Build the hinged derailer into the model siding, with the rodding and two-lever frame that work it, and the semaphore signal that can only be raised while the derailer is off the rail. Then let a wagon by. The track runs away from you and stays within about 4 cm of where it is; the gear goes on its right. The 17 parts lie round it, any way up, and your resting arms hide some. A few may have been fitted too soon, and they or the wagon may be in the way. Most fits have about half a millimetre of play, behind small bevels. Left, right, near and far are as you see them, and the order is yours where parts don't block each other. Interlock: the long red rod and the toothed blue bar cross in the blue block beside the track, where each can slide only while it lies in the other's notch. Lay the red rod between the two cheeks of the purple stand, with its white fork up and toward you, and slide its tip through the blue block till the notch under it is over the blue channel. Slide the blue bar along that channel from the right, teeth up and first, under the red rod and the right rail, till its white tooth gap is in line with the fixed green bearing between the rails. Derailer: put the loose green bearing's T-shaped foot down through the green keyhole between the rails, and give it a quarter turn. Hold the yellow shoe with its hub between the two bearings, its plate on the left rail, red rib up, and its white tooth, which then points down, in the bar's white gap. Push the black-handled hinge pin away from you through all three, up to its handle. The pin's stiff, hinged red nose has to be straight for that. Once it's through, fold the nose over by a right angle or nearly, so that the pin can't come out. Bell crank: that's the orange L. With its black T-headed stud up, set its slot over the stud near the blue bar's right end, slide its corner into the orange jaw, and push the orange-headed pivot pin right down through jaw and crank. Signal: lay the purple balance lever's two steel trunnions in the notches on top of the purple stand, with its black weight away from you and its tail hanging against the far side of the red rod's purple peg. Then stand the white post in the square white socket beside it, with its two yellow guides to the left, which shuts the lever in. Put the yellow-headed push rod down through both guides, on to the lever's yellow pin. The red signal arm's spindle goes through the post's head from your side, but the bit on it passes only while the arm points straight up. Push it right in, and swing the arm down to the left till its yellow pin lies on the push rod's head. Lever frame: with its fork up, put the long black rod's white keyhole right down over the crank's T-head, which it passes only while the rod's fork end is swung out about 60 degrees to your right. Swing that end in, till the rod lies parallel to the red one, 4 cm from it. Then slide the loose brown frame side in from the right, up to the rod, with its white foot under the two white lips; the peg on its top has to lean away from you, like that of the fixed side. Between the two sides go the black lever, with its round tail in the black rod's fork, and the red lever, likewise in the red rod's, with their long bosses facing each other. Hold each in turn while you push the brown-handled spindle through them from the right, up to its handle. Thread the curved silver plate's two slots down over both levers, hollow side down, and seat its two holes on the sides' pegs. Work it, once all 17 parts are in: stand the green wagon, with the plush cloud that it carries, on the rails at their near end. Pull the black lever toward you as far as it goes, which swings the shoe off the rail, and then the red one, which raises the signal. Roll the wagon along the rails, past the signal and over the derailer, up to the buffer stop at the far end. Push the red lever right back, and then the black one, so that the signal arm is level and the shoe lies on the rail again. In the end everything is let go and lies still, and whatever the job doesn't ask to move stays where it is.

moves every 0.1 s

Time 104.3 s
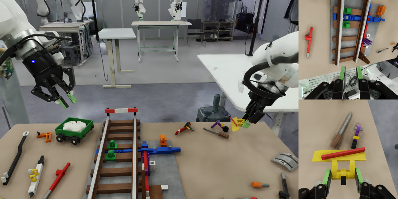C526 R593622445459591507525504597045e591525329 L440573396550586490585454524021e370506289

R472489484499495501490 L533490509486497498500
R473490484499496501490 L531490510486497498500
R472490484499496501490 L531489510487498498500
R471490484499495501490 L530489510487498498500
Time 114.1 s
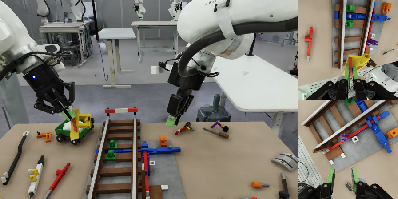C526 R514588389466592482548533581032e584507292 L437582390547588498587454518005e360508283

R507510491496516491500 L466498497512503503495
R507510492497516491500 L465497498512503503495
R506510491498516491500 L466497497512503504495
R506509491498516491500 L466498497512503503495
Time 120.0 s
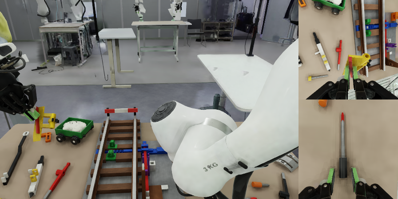C526 R544636360545589506515499401032e580506285 L413581389540590520591459499005e347515263

R500502500
R500500500500500500468
R500500500500500500468
R500500500500500500471
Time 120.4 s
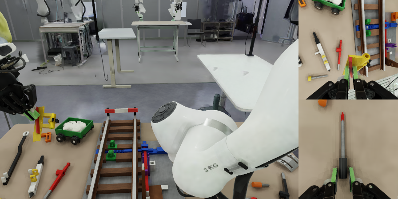C526 R544636360545589506515499401018e580506285 L413581389540590520591459499005e347515263

R500500500500500500480
R500500500500500500485
R500500500500500500485
R499487500500500500485
R497475501
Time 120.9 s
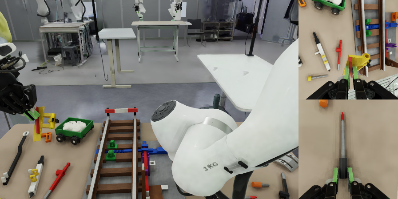C526 R544633361545589507516500401016e581506284 L413581389540590520591459499005e347515263

R488468501499494502490
R480472501498488503490
R475480501498487503490
R474481502498487503490
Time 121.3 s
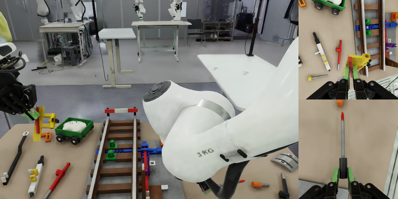C526 R535622362540591512532499405016e583505278 L413581389540590520591459499005e347515263

R473480503498487503490
R474480503498487503490
R474480502499487502490
R474481502499487502490
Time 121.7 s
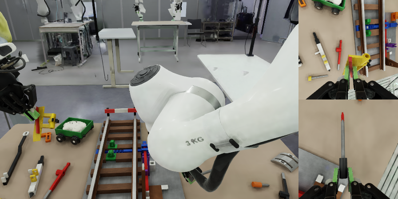C526 R524614364534592518551499414016e583505277 L413581389540590520591459499005e347515263

R474480502499487502490
R475480503499487502490
R474480503500487502490
R473481503500486501490
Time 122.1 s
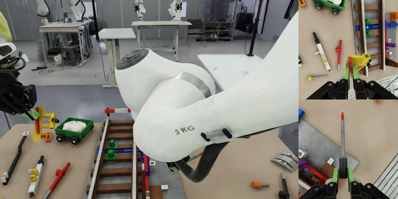C526 R513606365527593524567500426016e582505277 L413581389540590520591459499005e347515263

R473481503500486501490
R473481504501487501490
R473483504501487501490
R472484504501486500490
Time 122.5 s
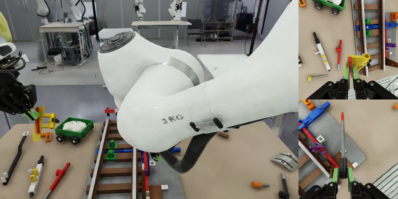C526 R501598366520593530581501442016e581505278 L413581389540590520591459499005e347515263

R470491505502485500490
R468496506503483500490
R468503505503483500490
R470505505502485500490
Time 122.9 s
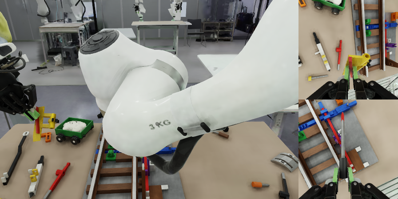C526 R488597368512592538593503463016e578506282 L413581389540590520591459499005e347515263

R472513505502487499490
R474519504503488499490
R475524504503488499490
R476523504503488499490
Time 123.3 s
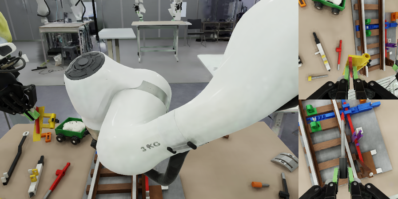C526 R477605370506590542598502482016e573508289 L413581389540590520591459499005e347515263

R477523505504489499490
R476523504504489499490
R476523504504489499490
R477522504504489499490
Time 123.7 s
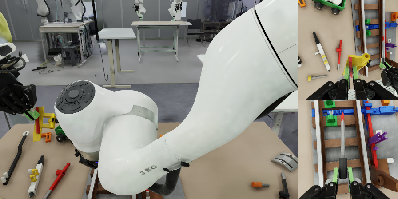C526 R468615371500588548600500499016e568511296 L413581389540590520591459499005e347515263

R486513503502494500490
R492514502501497500490
R494513502501497500490
R492519500501497500490
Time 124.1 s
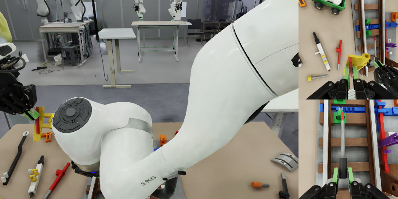C526 R464622371498587549600499505016e564513300 L413581389540590520591459499005e347515263

R495513502
R498507502
R498506500
R499509499
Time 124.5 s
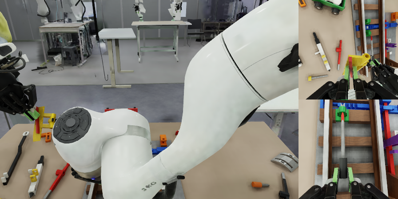C526 R463626371498587550600499506016e563515302 L413581389540590520591459499005e347515263

R499509500
R500507501
R499507500
R499507500
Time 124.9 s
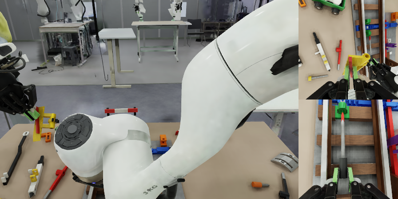C526 R463629372498587550600499506016e562516304 L413581389540590520591459499005e347515263

R499505500
hold
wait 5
R500500502
R500500503502500500490
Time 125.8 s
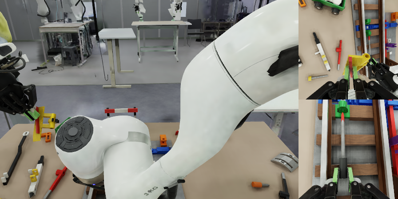C526 R463630372498587550600499506016e561516304 L413581389540590520591459499005e347515263

R500500505
R499501505
R499501506
R499500506
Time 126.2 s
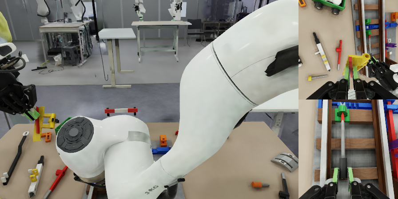C526 R463630374498586551600499506016e561517305 L413581389540590520591459499005e347515263

R499500505
R500500505
R499501506
R499501506
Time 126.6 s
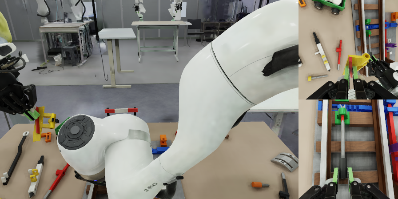C526 R463630376498586551600499506016e561517306 L413581389540590520591459499005e347515263

R499500504
hold
hold
hold
L507506505496500501495
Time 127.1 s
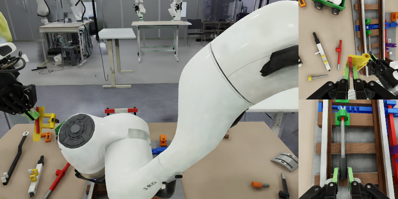C526 R463630377498586551600499506016e560517306 L413581389540590519591459500005e349514265

L515512510492499502495
L523517517488499504495
L524516520487498505495
L522515519487498504495
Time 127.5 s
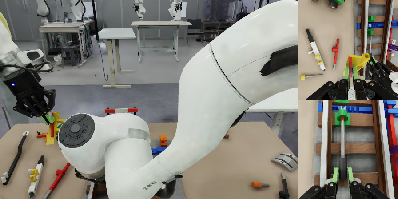C526 R463630377498586551600499506016e560517306 L422588395534594505593465508005e361508279

L521515519487498504495
L522516518487499504495
L523516519487499504495
L524516519487499504495
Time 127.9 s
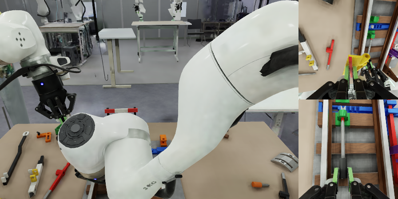C526 R463630377498586551600499506016e560517306 L431596401528595488595474517005e386506296

L523516519487499505495
L523515519488499505495
L523514519488498505495
L521512518487498504495
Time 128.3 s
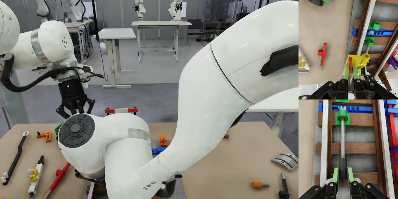C526 R463630377498586551600499506016e560517306 L441604408521593471596485523005e416517311

L522512517487499504495
L515508512493500503495
L513506510494499503495
L512503508493498503495
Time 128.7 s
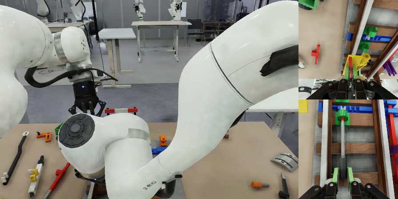C526 R463630377498586551600499506016e560517306 L447607413517590461596493527005e424529323

L513509511492499503495
L511511510495500502495
L507504504
L504502502498500501495
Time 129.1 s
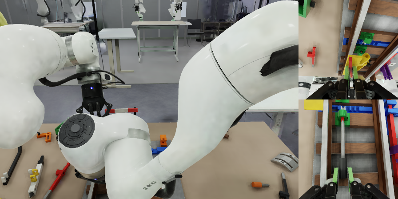C526 R463630377498586551600499506016e560517306 L450611416515588455596498528005e425537332

L504507502
L505509503
L504506503498500500495
L503505502
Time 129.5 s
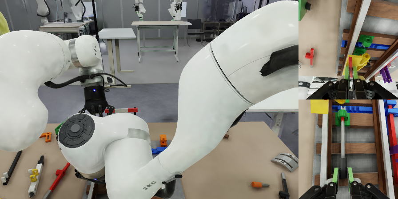C526 R463630377498586551600499506016e560517306 L451614416514587453596499528005e425540334

L503507503498500501495
L503505501
L503500500
hold
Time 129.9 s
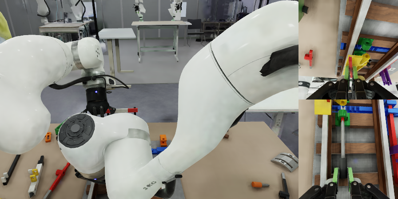C526 R463630377498586551600499506016e560517306 L452615417513587452596501528005e425543336

hold
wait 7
L500503500
L501506500500500499495
L501508500
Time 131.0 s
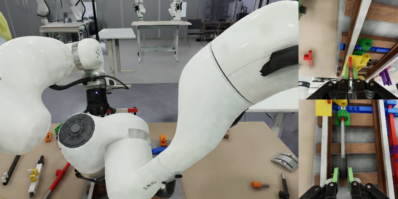C526 R463630377498586551600499506016e560517306 L452616417514586452596500528005e425543336

L500508501
L500507501
L500507500
L500505500
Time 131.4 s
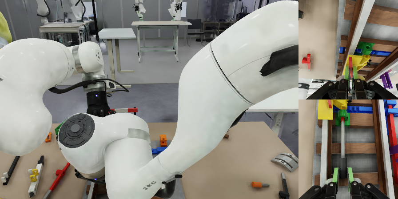C526 R463630377498586551600499506016e560517306 L452619417514586452596500528005e425544336

L500502500
hold
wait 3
L500503500
L500505500
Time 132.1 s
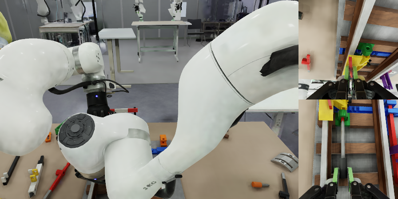C526 R463630377498586551600499506016e560517306 L453620417514587452596500528005e425544336

L500507500
L500507500
L499504500
L499502500
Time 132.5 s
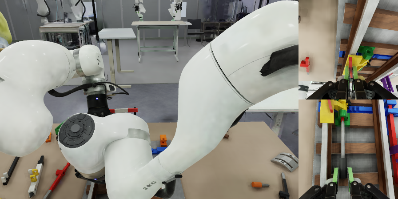C526 R463630377498586551600499506016e560517306 L453622417514587452596500528005e426544336

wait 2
L498500500
L497500500
L498500500
hold
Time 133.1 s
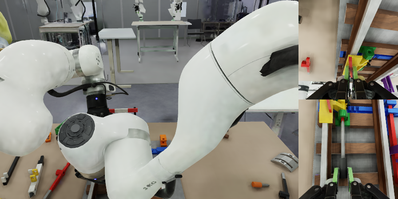C526 R463630377498586551600499506016e560517306 L452622417514587452596500528005e425544336

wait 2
R500500502
R500500503
R500500505
R500500506
R500500506
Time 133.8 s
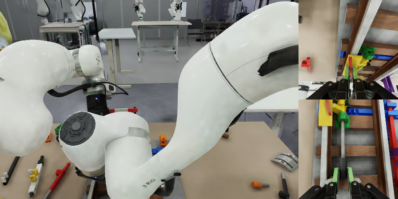C526 R463630379498586551600499506016e560518307 L452622417514587452596500528005e425544336

R500500506
R500501506
R500501506
R500501504
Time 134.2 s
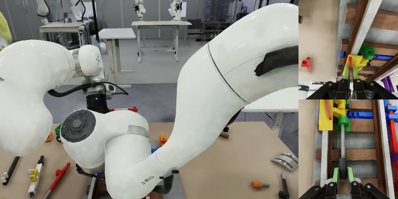C526 R462630381498586551600499506016e560518308 L452622417514587452596500528005e425544336

hold
hold
hold
R501501506
R500501511
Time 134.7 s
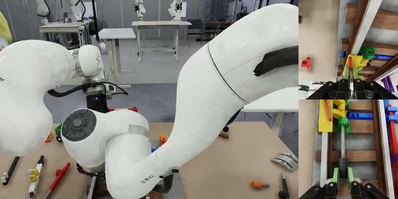C526 R463630382498586551600499506016e560519309 L452622417514587452596500528005e425544336

R500501514
R499500513
R500499508
R499499507
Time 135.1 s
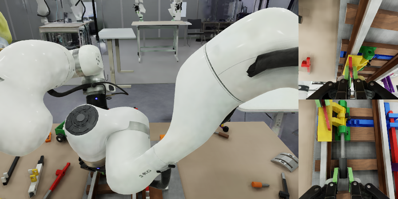C526 R462630387498586551600499506016e559520311 L452622417514587452596500528005e425544336

R500499507
R500500507
R500500506
R500500506
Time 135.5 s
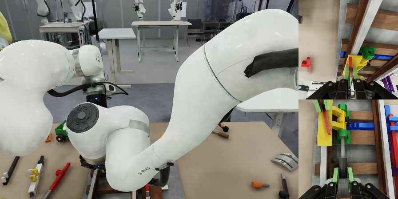C526 R462630389498586551600499506016e559521312 L452622417514587452596500528005e425544336

R500500507
R499500508
R500499505
R500499503
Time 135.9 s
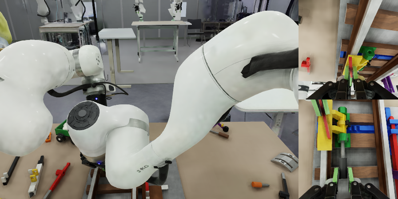C526 R462630391498586551600499506016e558521312 L452622417514587452596500528005e425544336

hold
hold
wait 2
L499499500500500500514
L499499500500500500512
